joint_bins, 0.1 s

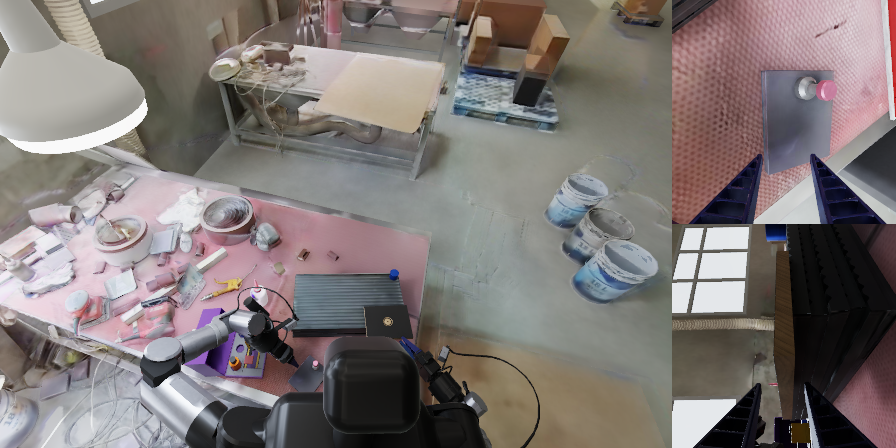R joints 13 -31 6 -81 -156 50 -135, 354 -233 104, 86 51 1, 1 0 -100, 37. L joints -59 72 -77 -99 113 52 101, 291 166 72, -14 -51 -85, -54 -68 50, 42. Camera -73 43 1234, 66 -3 -75, -2 -100 2

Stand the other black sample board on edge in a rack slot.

127 132 124 128 136 128 133 89 128 128 128 128 128 128 128 105
